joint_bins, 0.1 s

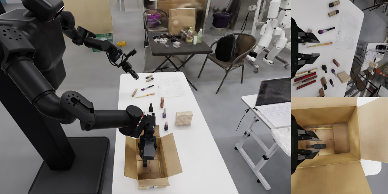R joints -54 -32 76 -59 -160 -28 -71, 499 -324 70, -6 -13 -99, -100 2 6, 28. L joints 5 53 -15 -118 88 31 40, 430 256 173, 65 -15 -75, 8 -96 26, 34. Camera 492 -793 860, 0 77 -64, 100 -1 0

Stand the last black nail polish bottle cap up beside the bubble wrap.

129 133 128 138 127 133 132 71 128 123 126 129 126 125 122 81
